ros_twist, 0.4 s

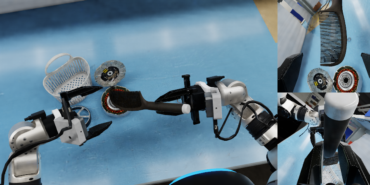R 248 -12 236, -14 98 17, 79 1 61, 18. L 280 112 202, 32 -92 -23, -74 -9 -67, 82. Camera 68 64 734, 40 -6 -91, -16 -99 0

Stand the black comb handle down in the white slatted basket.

right_twist: {linear: {x: 0.000, y: 0.000, z: 0.000}, angular: {x: 0.00, y: 0.00, z: 0.00}}
right_gripper: {position: 0.000}
left_twist: {linear: {x: 0.034, y: -0.107, z: -0.030}, angular: {x: -0.03, y: 0.03, z: 0.00}}
left_gripper: {position: 0.082}
